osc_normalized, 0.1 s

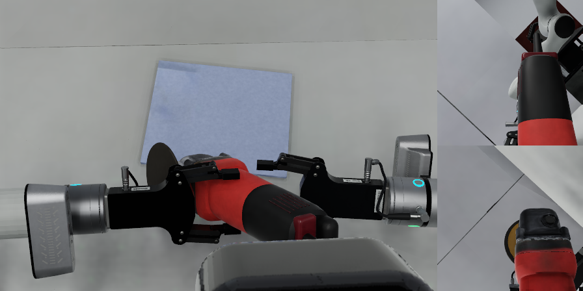R 304 -13 242, 11 99 -4, -70 5 -71, 63. L 288 33 257, 6 -100 -5, -70 0 -72, 60. Camera -22 52 922, 50 -1 -87, -3 -100 0

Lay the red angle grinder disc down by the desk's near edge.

[0.003, 0.011, 0.002, 0.000, 0.000, 0.000, -1.00, 0.000, 0.000, 0.000, 0.000, 0.000, 0.000, 0.41]
